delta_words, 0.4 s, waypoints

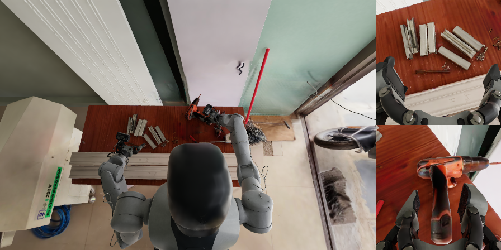R 81 1138 498, -76 47 44, 50 0 86, 62. L -342 1046 287, 20 57 79, 96 2 -26, 121. Camera 1237, -2 94 35, 100 2 0

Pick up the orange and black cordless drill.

R left 15 down 10 away 11 ccw 4 close 1
